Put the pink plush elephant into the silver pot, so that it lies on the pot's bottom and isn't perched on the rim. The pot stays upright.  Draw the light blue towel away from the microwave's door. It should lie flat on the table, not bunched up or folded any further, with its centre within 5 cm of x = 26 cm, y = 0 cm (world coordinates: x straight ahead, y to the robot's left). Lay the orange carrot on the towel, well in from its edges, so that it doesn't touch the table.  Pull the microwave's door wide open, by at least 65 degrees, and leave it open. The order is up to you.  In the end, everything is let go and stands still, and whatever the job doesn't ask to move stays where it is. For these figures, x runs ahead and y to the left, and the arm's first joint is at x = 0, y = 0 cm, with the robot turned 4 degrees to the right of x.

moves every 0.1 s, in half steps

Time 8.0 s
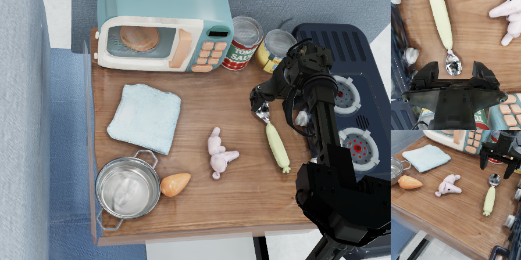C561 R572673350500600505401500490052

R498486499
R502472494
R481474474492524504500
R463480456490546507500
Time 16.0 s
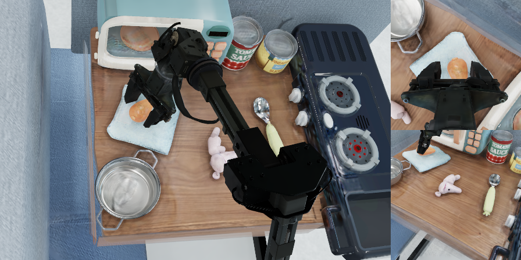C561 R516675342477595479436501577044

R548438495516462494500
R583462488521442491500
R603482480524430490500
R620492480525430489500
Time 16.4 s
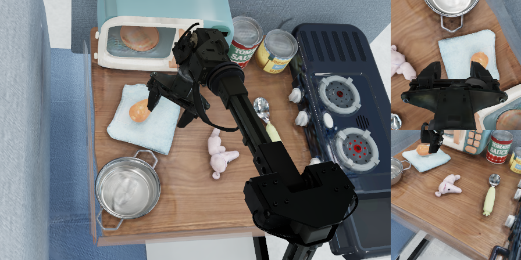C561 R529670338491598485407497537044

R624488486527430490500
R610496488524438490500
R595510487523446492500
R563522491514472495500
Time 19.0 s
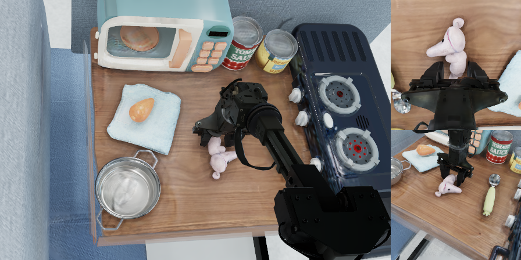C561 R550684336500600501400501492035

R497500500500502500488
R497500500500500500488
R498500499500500500488
R498500499500500500488
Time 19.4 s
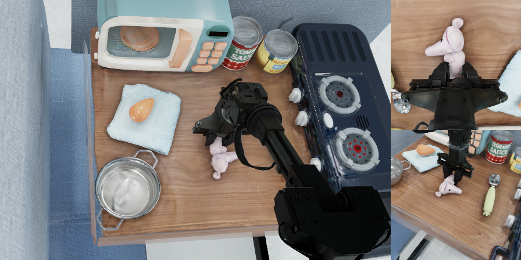C561 R550684336500600501400501492015

R498500499500500500491
R498500499500500500492
R498502499499500502495
R500500500500500500495
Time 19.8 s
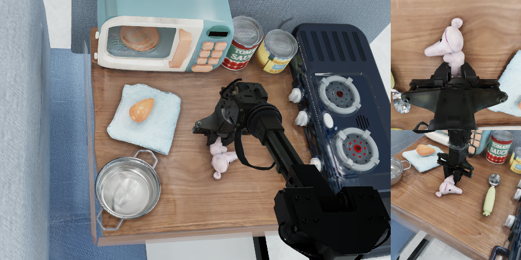C561 R550684336500600501400501492013

R500500500500502500504
hold
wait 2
R500486500
R500472500
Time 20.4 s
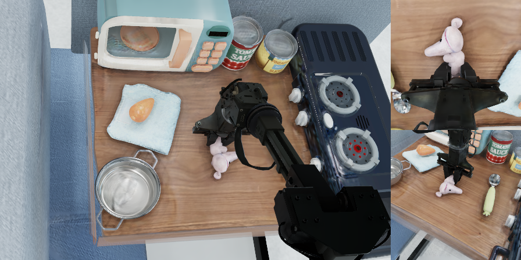C561 R550684335501600500400501492013

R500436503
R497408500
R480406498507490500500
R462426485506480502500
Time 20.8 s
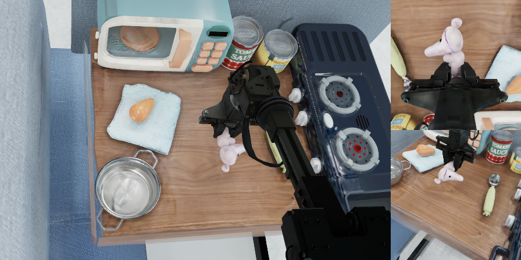C561 R550671333500600499400500491013

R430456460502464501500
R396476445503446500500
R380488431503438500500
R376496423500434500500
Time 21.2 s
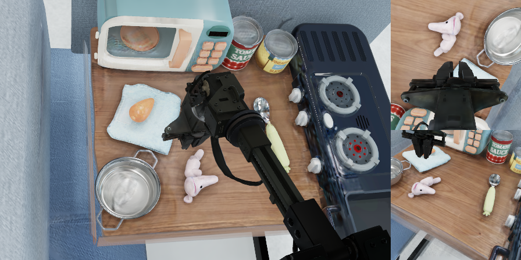C561 R532667324500600500408500461007

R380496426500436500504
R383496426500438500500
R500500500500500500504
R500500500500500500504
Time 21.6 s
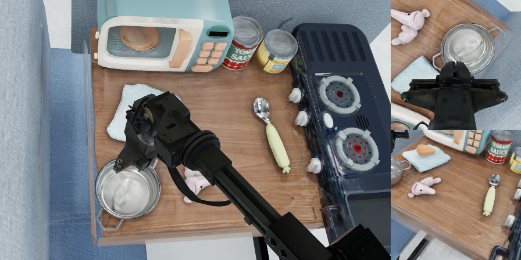C561 R518667316500600500420500440000

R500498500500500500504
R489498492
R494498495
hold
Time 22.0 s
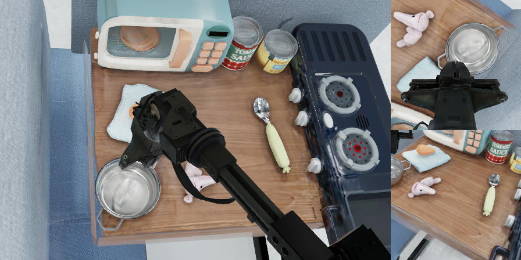C561 R519667316500600500420500440000

hold
R510498503500510500540
R521500508500520500540
R549504518500544500532
R570502526501568498512
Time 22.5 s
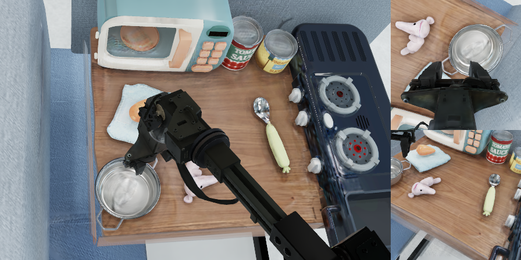C561 R522667317501600498411500454042

R586502535503578500500
R589502537503578500500
R579516530503568500500
R566530525503556500500
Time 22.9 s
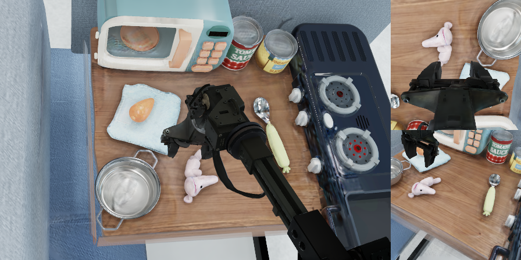C561 R536669322500600501400500500043

R542536513500532500500
R523534506498512499500
R512522501
R509510501
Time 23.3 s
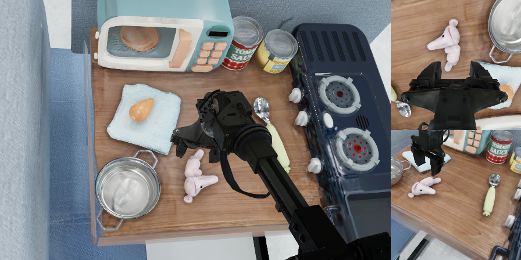C561 R539673324500600501400500508043

R508504503
R506502502
R506502502
R506502502
R506502502
R503502502
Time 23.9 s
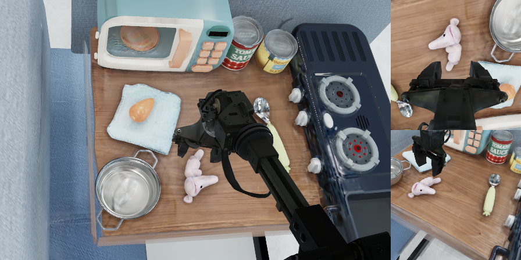C561 R540673324500600501400500509043

hold
hold
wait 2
R503512500500502500500
R506522499502504501500
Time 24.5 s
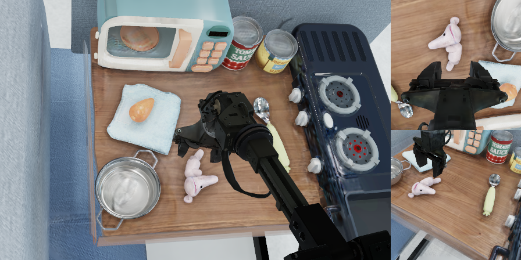C561 R540674324500600502400500510043

R506540499
R506550499
R502544497
R501534496
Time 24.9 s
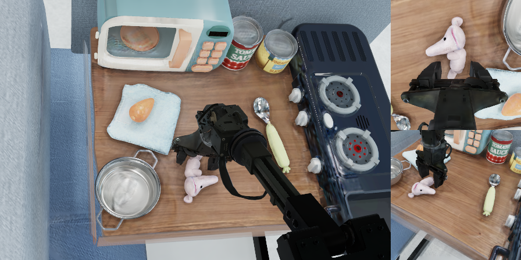C561 R541683324500600502401500511043

R497516498497502500494
R500506497497502500494
R498500499500500500488
R498500499500500500488
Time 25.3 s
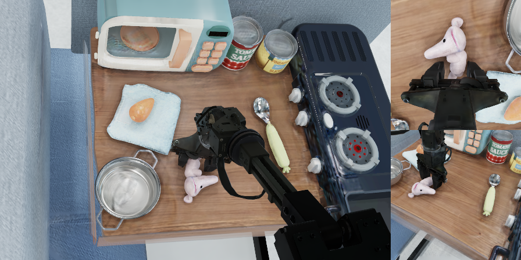C561 R541684324500600502401500512031

R497500500500500500488
R497500500500500500488
R498500499500500500488
R498500499500500500489
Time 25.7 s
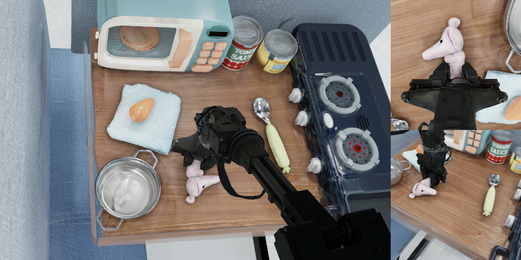C561 R541684324500600502401500512016

R497500500500500500491
R498500499500500500493
R500500500500500500495
R500500500500500500495
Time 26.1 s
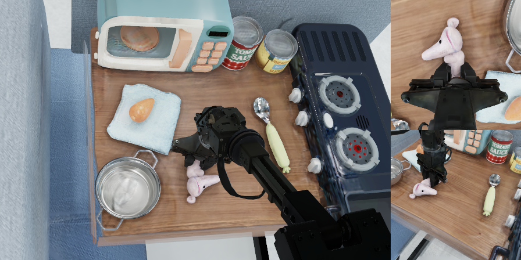C561 R541684324500600502401500513013

R500500500500500500504
hold
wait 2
R500486500
R500472500
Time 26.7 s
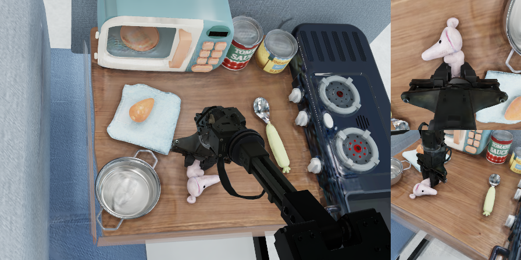C561 R541684324500600501401500513013

R499438502
R499408502
R478406499506486502500
R458424490506472502500
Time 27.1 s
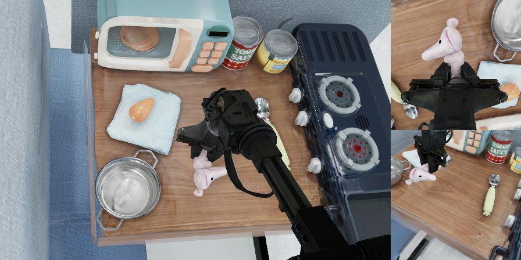C561 R540671323500600499401501511013

R425456473502446501500
R393480460502424501500
R379492450502418501500
R377492448501416498500
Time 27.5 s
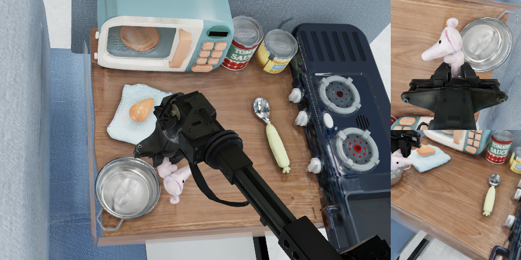C561 R522667316499600501406500467013

R402512459501432498500
R429530469500450500500
R462542480498472499500
R486538492498490499500
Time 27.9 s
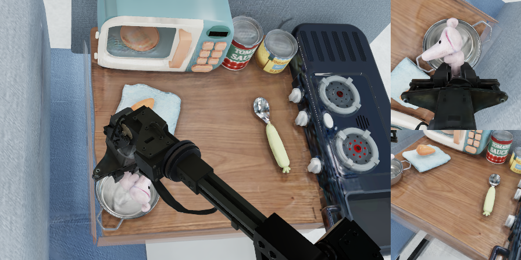C561 R510671312499600502418500443013

R496522495
R498508499
hold
hold
R498512499
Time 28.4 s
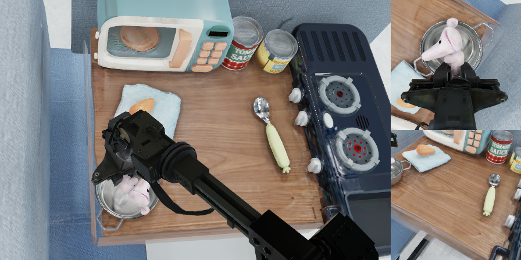C561 R510673312499600501418500443013

R497524498
R498538496
R500546497
R501540496
